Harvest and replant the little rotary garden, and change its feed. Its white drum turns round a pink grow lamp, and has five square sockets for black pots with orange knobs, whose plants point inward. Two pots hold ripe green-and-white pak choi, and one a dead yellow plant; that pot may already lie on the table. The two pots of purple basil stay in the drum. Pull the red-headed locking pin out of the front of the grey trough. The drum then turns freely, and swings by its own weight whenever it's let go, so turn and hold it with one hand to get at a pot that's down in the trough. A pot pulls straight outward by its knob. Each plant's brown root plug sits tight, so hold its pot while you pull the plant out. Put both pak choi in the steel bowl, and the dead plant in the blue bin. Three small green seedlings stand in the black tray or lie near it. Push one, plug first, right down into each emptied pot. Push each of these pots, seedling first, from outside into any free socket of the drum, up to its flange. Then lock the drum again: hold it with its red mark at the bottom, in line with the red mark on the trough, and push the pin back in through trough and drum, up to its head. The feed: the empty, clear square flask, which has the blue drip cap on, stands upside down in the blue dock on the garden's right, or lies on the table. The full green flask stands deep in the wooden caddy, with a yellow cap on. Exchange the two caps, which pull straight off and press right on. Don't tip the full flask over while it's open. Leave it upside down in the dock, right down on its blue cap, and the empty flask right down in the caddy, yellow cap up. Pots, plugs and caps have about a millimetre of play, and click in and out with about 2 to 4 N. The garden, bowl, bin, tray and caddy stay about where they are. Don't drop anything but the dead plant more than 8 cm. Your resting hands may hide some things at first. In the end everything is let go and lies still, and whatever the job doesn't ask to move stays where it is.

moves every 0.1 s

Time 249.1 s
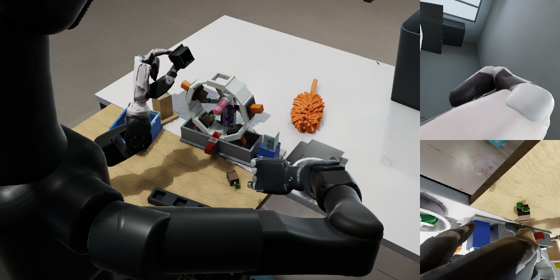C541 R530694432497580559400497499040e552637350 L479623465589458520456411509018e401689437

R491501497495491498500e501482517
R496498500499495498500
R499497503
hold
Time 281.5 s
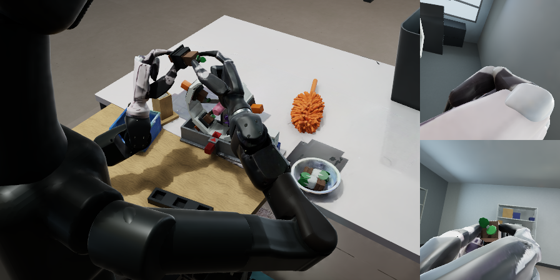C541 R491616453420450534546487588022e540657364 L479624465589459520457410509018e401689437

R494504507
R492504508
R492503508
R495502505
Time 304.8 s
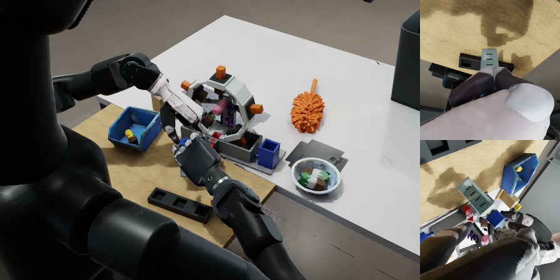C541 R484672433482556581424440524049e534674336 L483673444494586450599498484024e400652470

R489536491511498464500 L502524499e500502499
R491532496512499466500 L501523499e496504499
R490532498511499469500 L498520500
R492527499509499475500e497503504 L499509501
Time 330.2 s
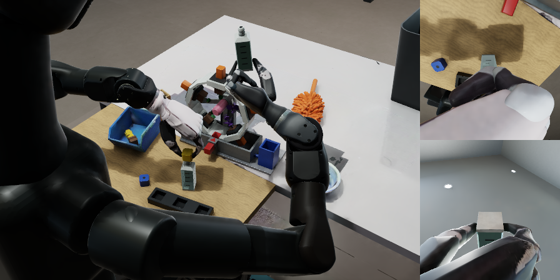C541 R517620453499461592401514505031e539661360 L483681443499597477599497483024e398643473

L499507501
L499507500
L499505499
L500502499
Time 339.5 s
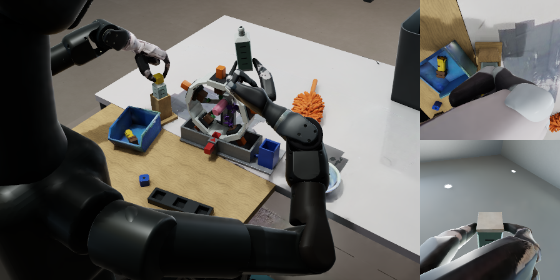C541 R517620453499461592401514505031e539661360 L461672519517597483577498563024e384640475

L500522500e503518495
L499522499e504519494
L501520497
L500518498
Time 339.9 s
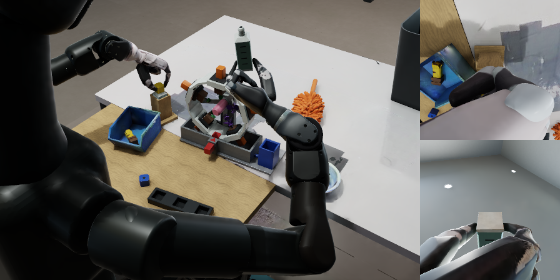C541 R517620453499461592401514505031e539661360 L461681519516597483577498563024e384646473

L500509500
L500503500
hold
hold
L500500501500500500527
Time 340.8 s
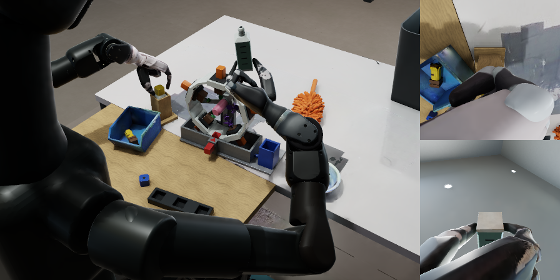C541 R517620453499461592401514505031e539661360 L461682519516597483577498563042e385647473

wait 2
L499495501
L498489502
L497479504
L496472505
L497475494500503496500
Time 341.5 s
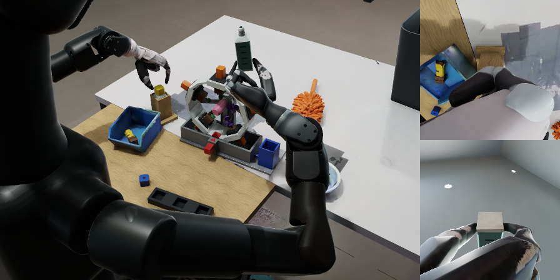C541 R517620453499461592401514505031e539661360 L460676519516597482578498563042e384645473

L500481481499507492500
L498492463495511492500
L494503450491513493500e477522489
L489511442490514495500e476526487
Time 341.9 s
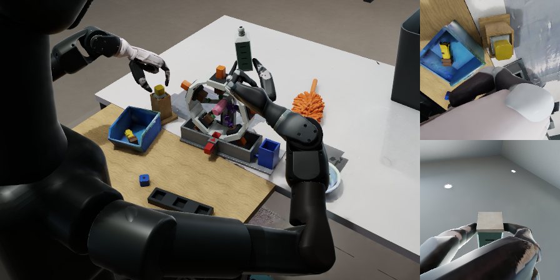C541 R517620453499461592401514505031e539661360 L461671503525593472586492550042e377648471

L487517439489514496500
L489524440493514499500
L493527441496515500500
L498529439500517501500
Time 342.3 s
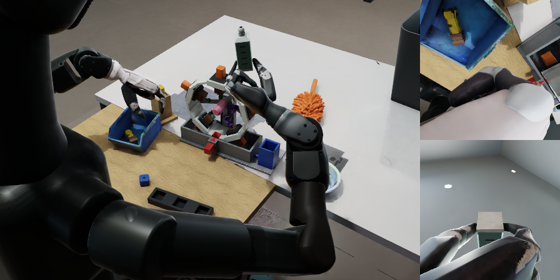C541 R517620453499461592401514505031e539661360 L458679480520590461595493532042e370657466

L500531440503518502500
L499531442502517502500
L496530445501515502500
L490526457496509503500
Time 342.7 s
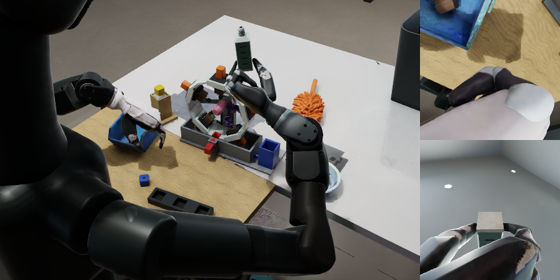C541 R517620453499461592401514505031e539661360 L458690458509591460599496511042e369664461

L486522466491505503500
L486516481492500503500
L488511490494498502500
L493505495496499501500
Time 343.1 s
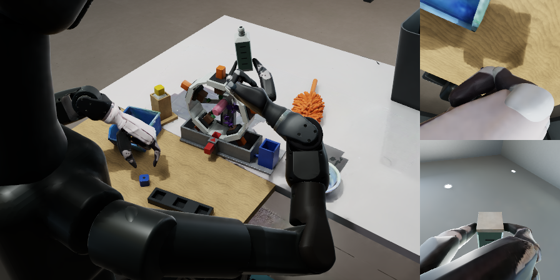C541 R517620453499461592401514505031e539661360 L454695451505587451600499509042e366667458

L496502499
hold
hold
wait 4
L501505499
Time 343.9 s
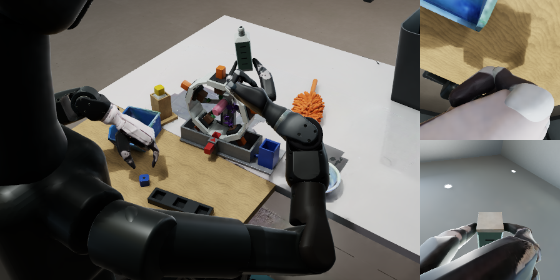C541 R517620453499461592401514505031e539661360 L453695450505587450600499510042e365668457

L501509497
L501515495500499500500
L502519492
L502519491
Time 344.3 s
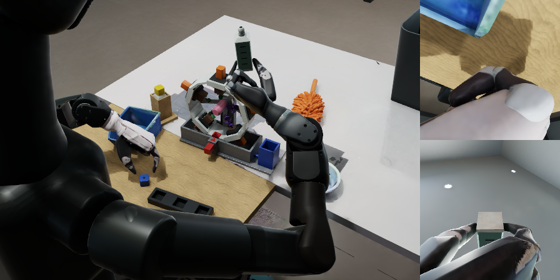C541 R517620453499461592401514505031e539661360 L453701449506587451599499511042e365670455

L501516491
L501513494
L501511495
L501506497
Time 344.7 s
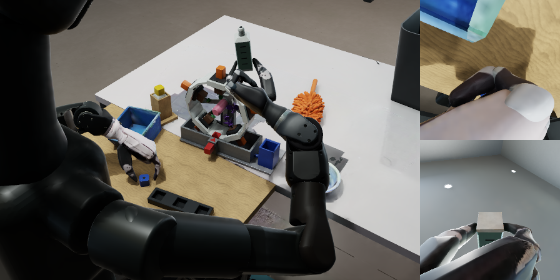C541 R517620453499461592401514505031e539661360 L454705447506587450599500511042e365672453

L501503498
hold
hold
L501501498501500500460
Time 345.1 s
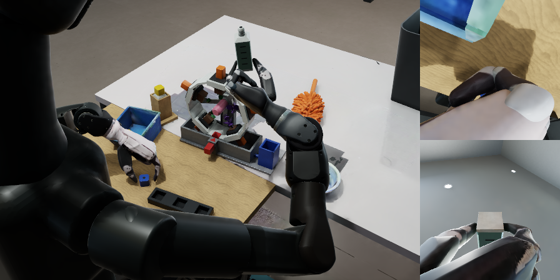C541 R517620453499461592401514505031e539661360 L454706447506587451599500511033e365673453

L501501497501500500460
L501501497500499500480
L500501499500499500480
L500501500500500500480
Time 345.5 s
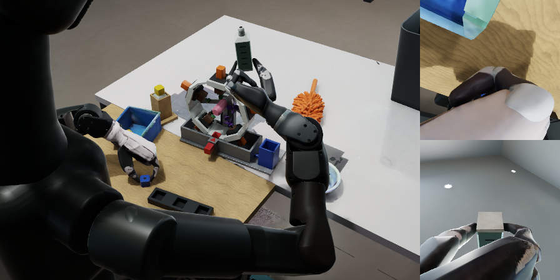C541 R517620453499461592401514505031e539661360 L454706447506587451599500511024e365673453

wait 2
L500496499
L500493500
L500486501
L500482501
L502471503500501499490
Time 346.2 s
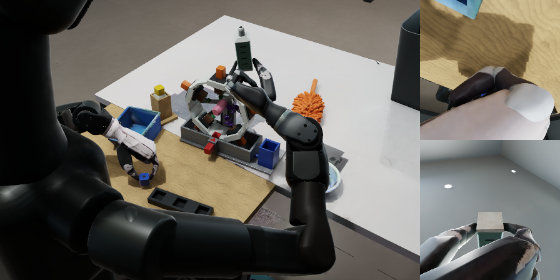C541 R517620453499461592401514505031e539661360 L454701445506586449599500511024e365672454

L502463504
L509451505498506497490
L515443504496511494490
L523436507498512491490
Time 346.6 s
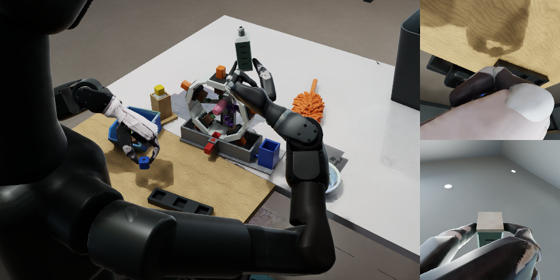C541 R517620453499461592401514505031e539661360 L457683444503582443600496500024e371665461

L527434507498510491490
L531433505499508490490
L533433503499508489490e533462523
L533433501500507489490e532459522
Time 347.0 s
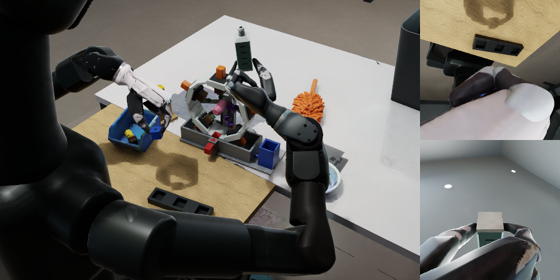C541 R517620453499461592401514505031e539661360 L467659445506578438598484489024e383654469

L532434503502505490490
L533434501502503490490
L534433499502503490490
L534434498502502491490e535453509
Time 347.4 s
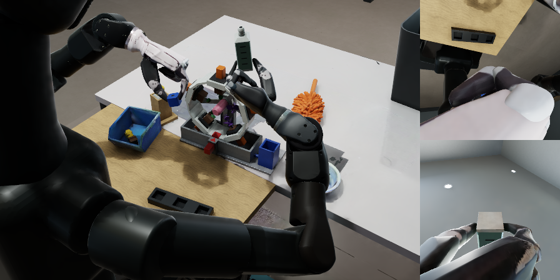C541 R517620453499461592401514505031e539661360 L479635445513578438595472485024e397640474

L534434497503501492490e533449506
L536436498505499494490
L538435495504499494490
L542438494506498497490
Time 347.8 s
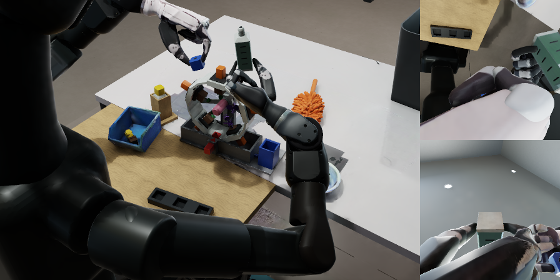C541 R517620453499461592401514505031e539661360 L494612445520579441593465486024e410621474

L544441495508496499490
L543443493510495503490e540426476
L541445492513493507490e538419466
L528452492515492511490
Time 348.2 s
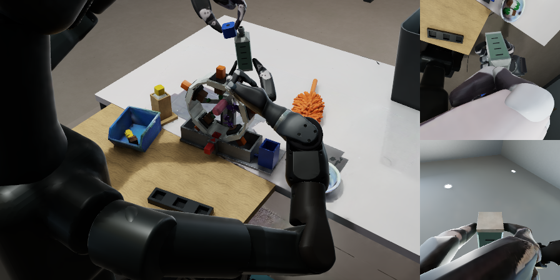C541 R517620453499461592401514505031e539661360 L510594446518587454597476491024e425598466

L516458489514492512490
L508480492509496507490
L505499496505499502490
L503511502e495496501
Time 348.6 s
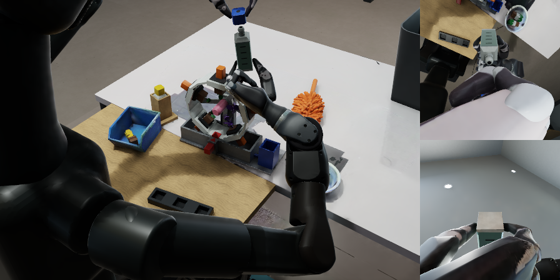C541 R517620453499461592401514505031e539661360 L514589443512592463599485493024e431585457

L502512505e493497503
L499507510
L499502508
L500500505
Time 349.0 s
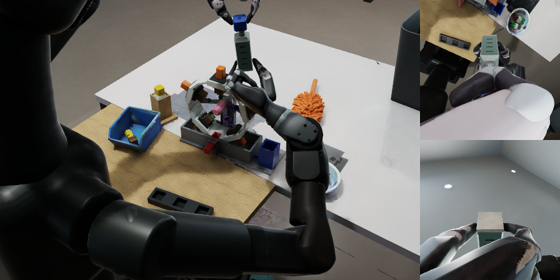C541 R517620453499461592401514505031e539661360 L514592445511593465599486494024e430585458

L500499502
hold
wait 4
L500500503500499501490
L501501505
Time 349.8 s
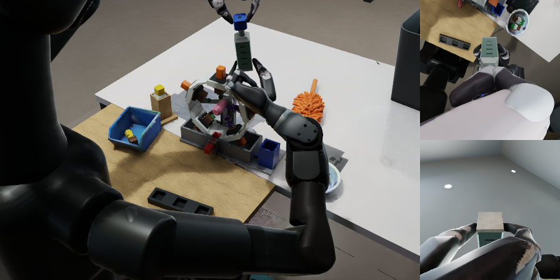C541 R517620453499461592401514505031e539661360 L514592446511593464599486495024e430585458

L501502506
L501504506500500501490
L500504506e499495498
L500505505e498494498
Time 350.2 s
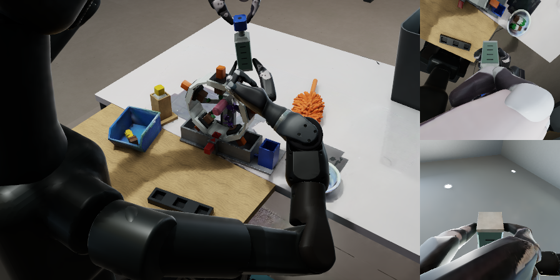C541 R517620453499461592401514505031e539661360 L514594448510592463599487494024e430585458

L500504508
L500502508
L500503504
L501506501
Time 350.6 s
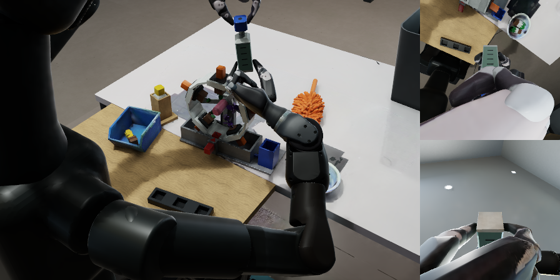C541 R517620453499461592401514505031e539661360 L515595450510593464599487494024e430584458

L500504501
L500503501
hold
hold
L500504502
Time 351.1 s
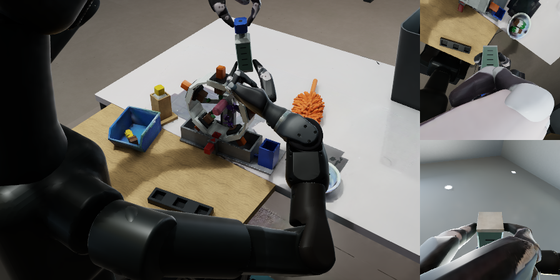C541 R517620453499461592401514505031e539661360 L515596450510593464599487494024e430585458

L500507502
L501510503
L501510503
L500508502
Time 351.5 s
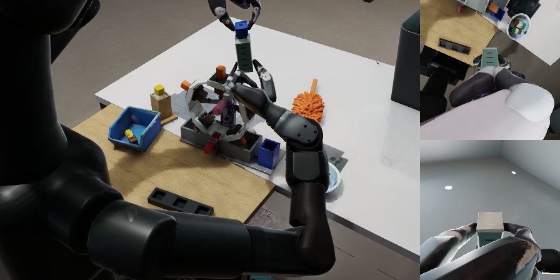C541 R517621453499462592401514505031e539661360 L515599450510593464599487494024e429587459

L500505502
L500502502
L500501502
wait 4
L500501500501500501528
L500501501501500501528
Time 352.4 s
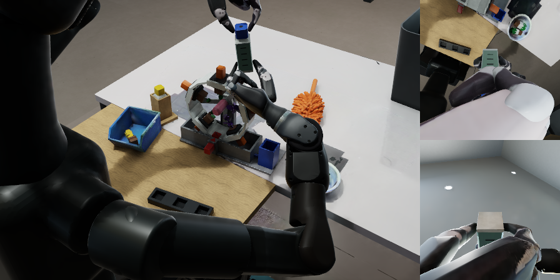C541 R517621453499462592401514505032e539661360 L515600451510593465599487495034e429587460

L500500501500500500517
L499498498
L499499498
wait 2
L500494500
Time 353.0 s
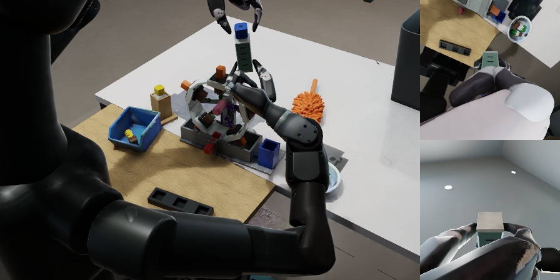C541 R517621453499461592401514505032e539661360 L515600451510593465599488495042e429587459

L499488501
L498477503
L497468501
R501502501499499504490 L498464501
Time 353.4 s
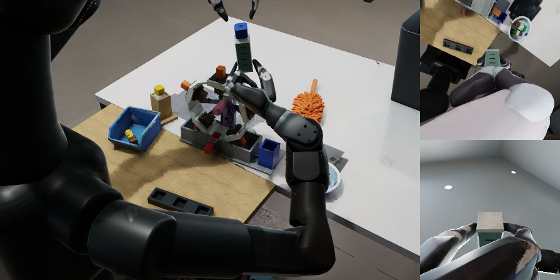C541 R517621453499461592401514505032e539661360 L514594454509593464599488495042e431583457

R503503501498499508490 L498463501
R506508504495497517490 L499478499491501495500
R509512506492496525490 L500493498482501491500
R511518509490495532490 L493510507473502490500
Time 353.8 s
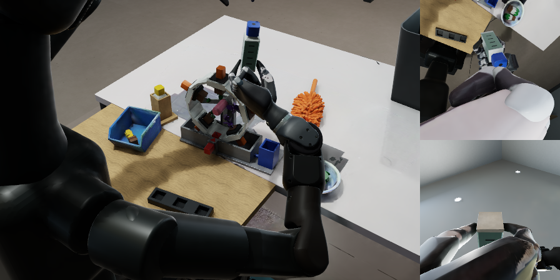C541 R520621454503467594401487499032e536665361 L513584451515585449597479493042e431583456

R513520510489494537490 L485517516466502489500
R514524512488494538490 L475523523463501486500
R514524512488495538490 L468527525463500484500
R514524512488495538490 L456534532469494479500e433586538
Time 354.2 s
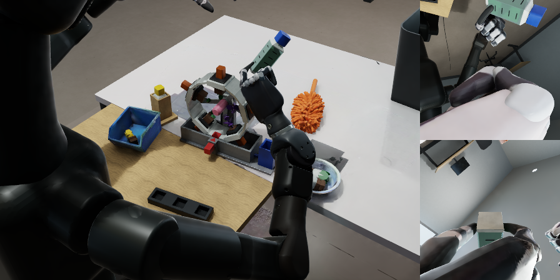C541 R527627459508486599422437498032e529672362 L504588456530545416589455507042e416608471

R513524512488495538490 L449537535474488476500e423592525
R513524513486496537490 L443539535487480476500
R512525513485495537490 L445535531494474475500
R510522511484494536490 L446530523501471477500
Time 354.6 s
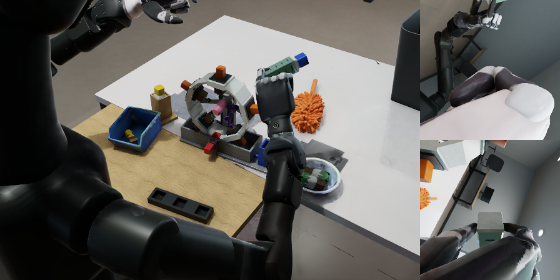C541 R534637464504511599467406512032e523677363 L484597469565514426558428538042e388637475

R510521510483494534490 L449527519505469480500
R508519508482493532490e505496500 L450523515508469482500
R507518507481492532490e511491499 L451522514508468484500e456547470
R508516504480492529490 L451521512507468485500e462546467
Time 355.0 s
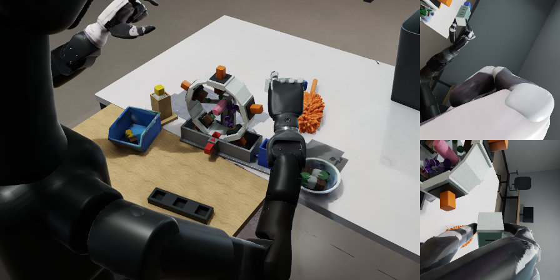C541 R537646468481535592512408538032e523676365 L465602476594499465515411542042e368654467

R509513501480492529490 L451519511506469485500
R508512499479491529490 L459518507504475490500
R507511498479491529490 L466515505502480492500
R506509495480492529490 L476510503502486495500
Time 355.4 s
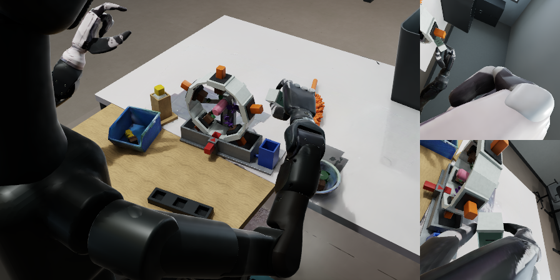C541 R538654467450547573541438567032e528671367 L450607478599486497488407535042e358665456

R504507494480492529490 L484509502500491497500
R502506494481492530490e514478508 L492504502500495498500e499510491
R501504494482493531490 L497502501e502508495
R501502495486495526490
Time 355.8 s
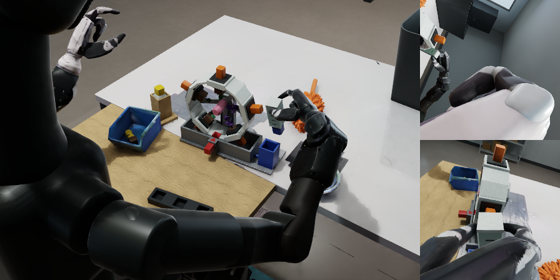C541 R538658464424536554550481584032e532664370 L447609479598483503483408534042e357669453

R500499498490497523490
R499505499494498515490
R499513500497499507490
R499515500499499503490
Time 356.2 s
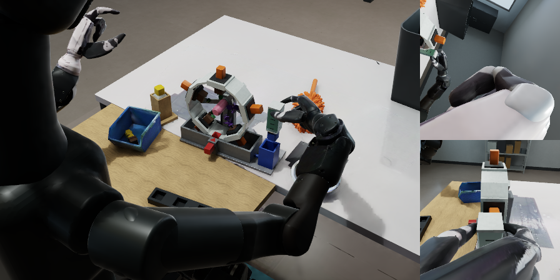C541 R539660463417526550551498586032e532662372 L447609479598483503483408534042e357669453

R498514500
R498511500
R498510499
R498506500 Le503504498
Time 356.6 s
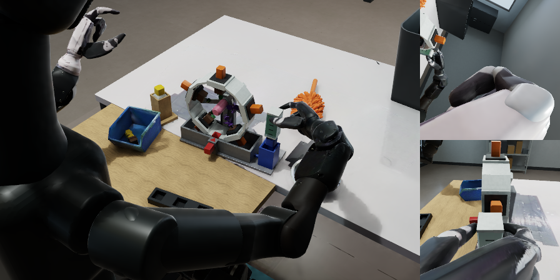C541 R539664463417525549551499586032e531663372 L447609479599483504483407534042e357669453

R499503500 Le503504498
hold
hold
hold
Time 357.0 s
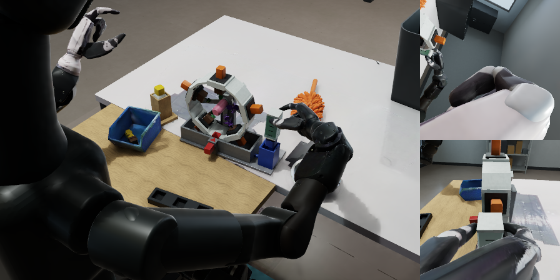C541 R538665463417525549551499586032e531664372 L447609479598483504483408534042e358670453

R498502502501500499490
R497505503500501499490
R496510502
R497513500
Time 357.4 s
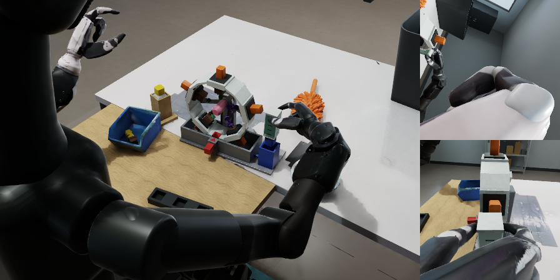C541 R538665464417525550551497586032e530665372 L447609479598483504483408534042e358670453

R498517498
R499518498
R499516498
R499513499
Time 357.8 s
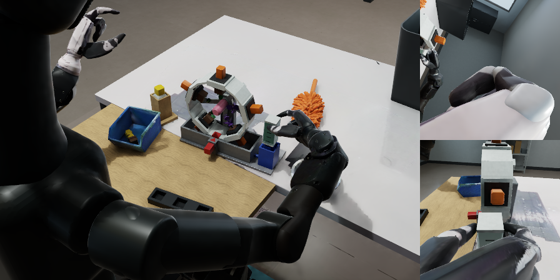C541 R538671463417525550552498586032e529667371 L447609479598483504483408534042e358670452

R499511500
R499509500
R499509501
R500509502
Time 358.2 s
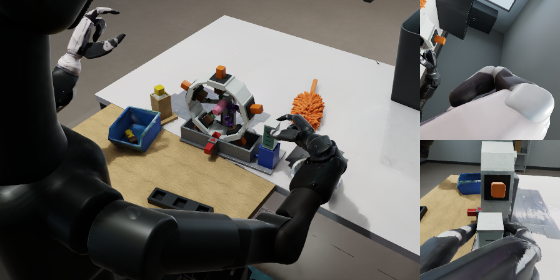C541 R538674463417525550552498586032e529667371 L447609479598483504483408534042e358670452

R500510502
R499511501
R499509500
R499504500
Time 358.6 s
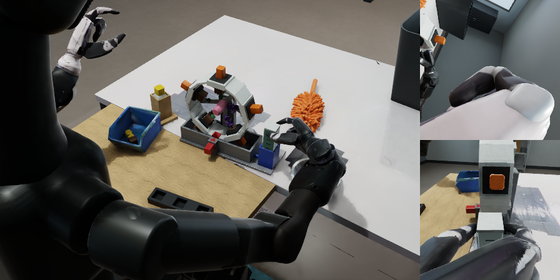C541 R538677464417525551552498586032e528667372 L447609479598483504483408534042e358670452

R499502500
R499502500
R499502500
R499502500
R499502500
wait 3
R499506500
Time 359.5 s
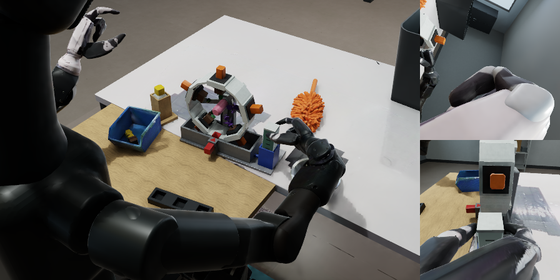C541 R537677464417525550551498586032e528668372 L447609479598483504483408534042e358670452

R500512500
R500514500
R500514500
R500508500
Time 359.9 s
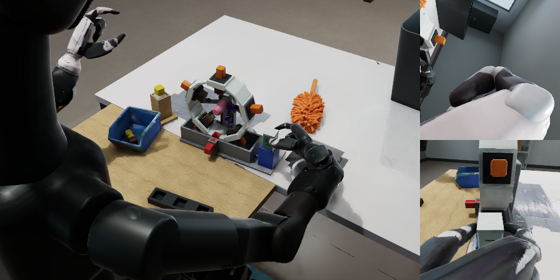C541 R537682464417525550551498586032e527668372 L447609479598483504483408534042e358670452

R500503500
hold
hold
R501499500500501499527
R501500500500501499527
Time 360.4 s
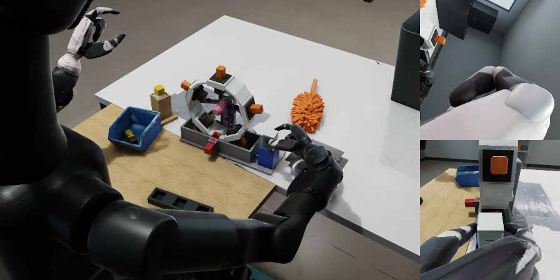C541 R537682464418526550551497586040e527668372 L447609479598483504483408534043e358670452

R501500500501500500518
R501501499500500501505
hold
hold
